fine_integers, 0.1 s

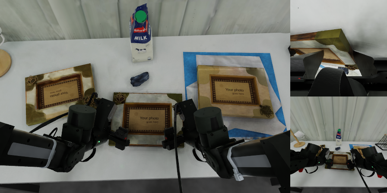R 380 -80 22, 50 43 -75, -41 88 23, 66. L 376 98 22, 49 -42 -76, 40 89 -23, 65. Camera 152 -5 702, 44 3 -90, 3 -100 -2
38031,-8023,2193,-4262,24405,4733,6570,37605,9840,2180,4274,24583,-4720,6526

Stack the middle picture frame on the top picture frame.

37243,-5394,3886,-5095,23949,6247,6508,36833,7140,3897,5150,24077,-6285,6456
